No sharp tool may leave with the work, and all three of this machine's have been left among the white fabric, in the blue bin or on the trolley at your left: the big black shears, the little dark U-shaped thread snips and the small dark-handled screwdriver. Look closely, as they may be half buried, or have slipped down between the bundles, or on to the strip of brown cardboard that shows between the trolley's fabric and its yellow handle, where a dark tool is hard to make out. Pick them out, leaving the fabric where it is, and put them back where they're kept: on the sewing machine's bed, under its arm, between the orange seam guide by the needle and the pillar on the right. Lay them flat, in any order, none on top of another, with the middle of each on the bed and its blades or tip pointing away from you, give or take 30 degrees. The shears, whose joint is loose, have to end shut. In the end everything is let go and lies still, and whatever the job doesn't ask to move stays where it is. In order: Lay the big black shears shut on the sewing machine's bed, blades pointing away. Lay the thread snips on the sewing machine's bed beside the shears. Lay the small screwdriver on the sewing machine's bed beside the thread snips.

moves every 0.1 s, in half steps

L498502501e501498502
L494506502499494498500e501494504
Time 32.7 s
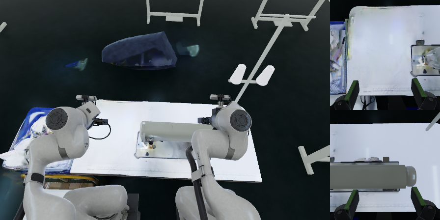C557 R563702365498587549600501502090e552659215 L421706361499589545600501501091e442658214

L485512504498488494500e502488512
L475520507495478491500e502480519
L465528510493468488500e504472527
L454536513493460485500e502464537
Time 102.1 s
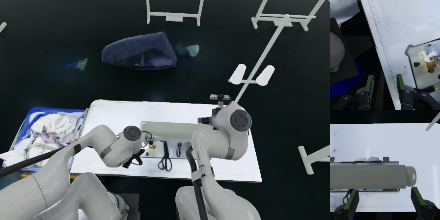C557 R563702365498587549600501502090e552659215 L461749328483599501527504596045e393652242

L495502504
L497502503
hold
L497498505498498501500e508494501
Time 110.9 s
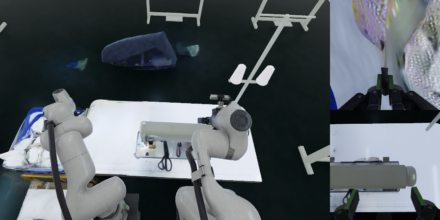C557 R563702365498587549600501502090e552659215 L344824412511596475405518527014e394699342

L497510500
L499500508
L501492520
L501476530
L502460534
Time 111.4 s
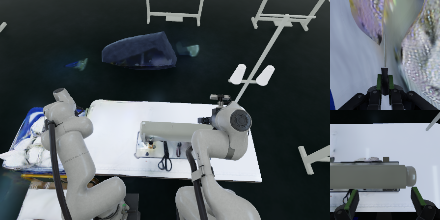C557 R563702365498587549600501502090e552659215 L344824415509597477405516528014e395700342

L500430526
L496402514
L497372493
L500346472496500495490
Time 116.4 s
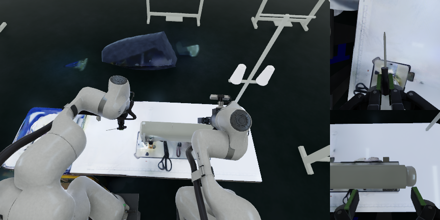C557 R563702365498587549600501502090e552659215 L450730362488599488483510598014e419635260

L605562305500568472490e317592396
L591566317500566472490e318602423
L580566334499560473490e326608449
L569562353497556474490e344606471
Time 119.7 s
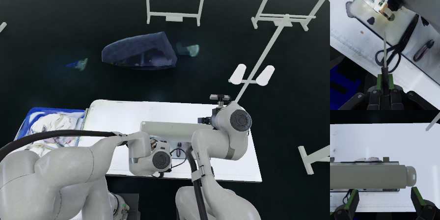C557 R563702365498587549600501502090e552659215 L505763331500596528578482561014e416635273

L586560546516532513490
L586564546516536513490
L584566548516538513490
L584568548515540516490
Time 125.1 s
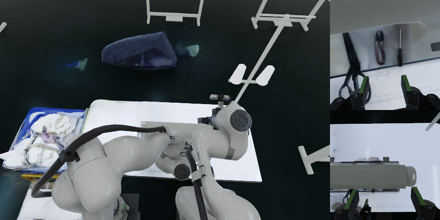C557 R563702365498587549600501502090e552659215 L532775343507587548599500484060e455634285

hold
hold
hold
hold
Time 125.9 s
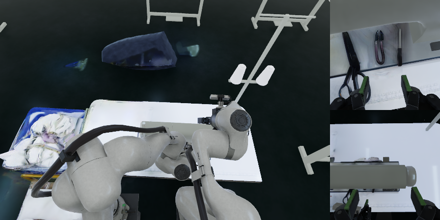C557 R563702365498587549600501502090e552659215 L532775343507587548599500484060e455634285

hold
hold
hold
hold
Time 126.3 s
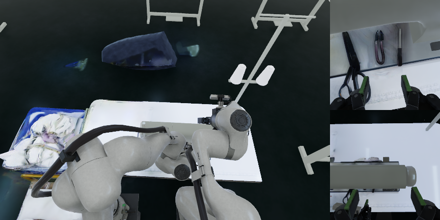C557 R563702365498587549600501502090e552659215 L532775343507587548599500484060e455634285

done
